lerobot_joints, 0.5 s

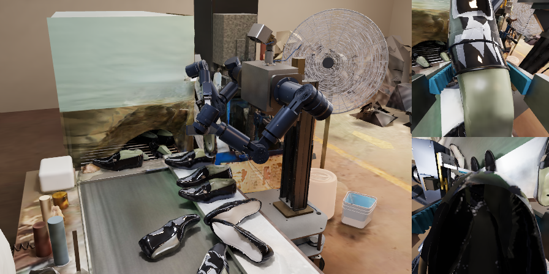R joints 151 -119 -90 -90 24 124 56, 341 25 296, 17 66 -73, -18 -71 -68, 85. L joints -130 -94 110 -85 -84 104 55, 363 90 247, -42 -82 -38, -90 42 8, 72. Camera 948 1678 836, -32 -88 -34, -94 34 0
{"right_j1.pos": 151.4, "right_j2.pos": -118.9, "right_j3.pos": -89.9, "right_j4.pos": -90.0, "right_j5.pos": 23.9, "right_j6.pos": 124.1, "right_j7.pos": 55.8, "right_grip.pos": 93, "left_j1.pos": -129.7, "left_j2.pos": -94.1, "left_j3.pos": 110.1, "left_j4.pos": -85.0, "left_j5.pos": -83.9, "left_j6.pos": 104.0, "left_j7.pos": 54.8, "left_grip.pos": 78}

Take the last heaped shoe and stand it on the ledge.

{"right_j1.pos": 151.6, "right_j2.pos": -117.9, "right_j3.pos": -90.5, "right_j4.pos": -92.1, "right_j5.pos": 17.5, "right_j6.pos": 121.6, "right_j7.pos": 61.9, "right_grip.pos": 92, "left_j1.pos": -129.9, "left_j2.pos": -94.2, "left_j3.pos": 109.8, "left_j4.pos": -85.1, "left_j5.pos": -83.9, "left_j6.pos": 103.6, "left_j7.pos": 54.9, "left_grip.pos": 33}
